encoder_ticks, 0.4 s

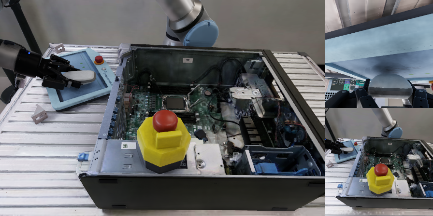R joints 13 -50 87 -66 -87 -178, 355 239 53, -85 -15 -50, 18 -98 0, 62. Camera 111 772 480, -5 -69 -73, -100 3 5
2201,1475,3040,1298,1060,19,62

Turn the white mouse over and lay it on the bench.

2220,1465,2911,1489,1090,330,21
